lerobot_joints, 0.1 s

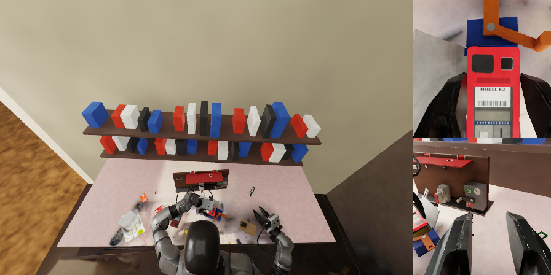R joints 18 -42 -51 -23 55 27 54, 237 -265 182, 84 54 -7, 54 -84 -1, 29. L joints -67 43 -52 -10 -18 40 -62, 267 -21 52, -6 -64 -77, -96 25 -13, 47. Camera -69 12 1021, 70 1 -72, 4 -100 3
{"right_j1.pos": 18.3, "right_j2.pos": -41.7, "right_j3.pos": -50.8, "right_j4.pos": -22.6, "right_j5.pos": 55.5, "right_j6.pos": 27.4, "right_j7.pos": 53.8, "right_grip.pos": 37, "left_j1.pos": -67.1, "left_j2.pos": 43.1, "left_j3.pos": -51.6, "left_j4.pos": -9.7, "left_j5.pos": -17.6, "left_j6.pos": 39.8, "left_j7.pos": -61.5, "left_grip.pos": 59}

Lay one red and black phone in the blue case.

{"right_j1.pos": 18.3, "right_j2.pos": -41.7, "right_j3.pos": -50.8, "right_j4.pos": -22.6, "right_j5.pos": 55.5, "right_j6.pos": 27.4, "right_j7.pos": 53.8, "right_grip.pos": 39, "left_j1.pos": -69.6, "left_j2.pos": 41.0, "left_j3.pos": -52.8, "left_j4.pos": -3.5, "left_j5.pos": -18.3, "left_j6.pos": 38.9, "left_j7.pos": -65.6, "left_grip.pos": 45}
